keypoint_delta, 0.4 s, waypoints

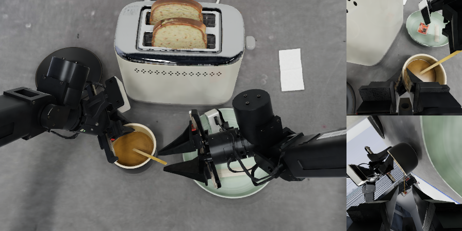R -22 612 218, -95 27 -13, 29 78 -55, 33. L -102 649 303, 58 79 20, 34 -1 -94, 10. Camera 703, -1 89 45, 100 1 0

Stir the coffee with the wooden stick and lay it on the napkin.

R488503499498495503501502498 L500500501496501508503500489
